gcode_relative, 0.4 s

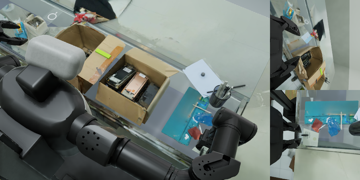R 303 -524 54, -1 0 -100, 6 -100 0, 25. L 269 443 275, 73 -32 -60, -39 -92 1, 92. Camera -163 -460 1216, 42 27 -87, 54 -84 0

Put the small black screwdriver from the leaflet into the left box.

T1 G91 G1 X0.5 Y0.9 Z-11.7 A0.0 B0.0 C0.0 S26.1
